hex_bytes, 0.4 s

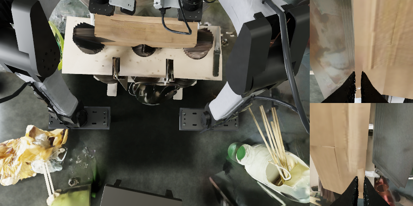R 117 586 329, 4 100 1, 8 -1 100, 9. L -138 604 356, -2 100 1, -9 1 -100, 9. Camera 1144, 3 100 9, 100 -3 0

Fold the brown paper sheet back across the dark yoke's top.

8067FE80B800800800FFF7FB8037FC7F47F7801FFF
